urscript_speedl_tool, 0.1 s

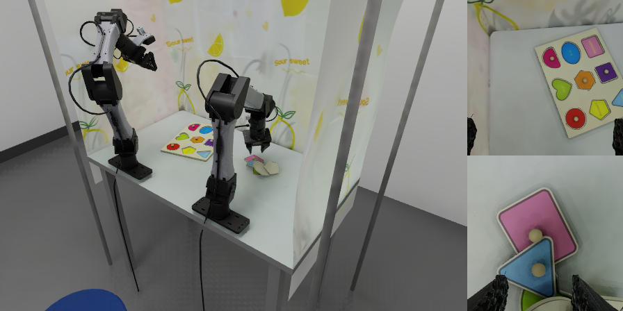R 89 717 1143, 0 96 28, 99 -4 12, 45. L -344 429 1323, 45 76 48, 73 0 -68, 93. Camera 787, 0 54 84, 100 0 0

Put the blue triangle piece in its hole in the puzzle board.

speedl(in_tool([-0.012, 0.002, 0.030, 0.00, 0.00, 0.00]), a=5) # right
rq_move(135) # right
speedl(in_tool([0.000, 0.000, 0.000, 0.00, 0.00, 0.00]), a=5) # left
rq_move(0) # left
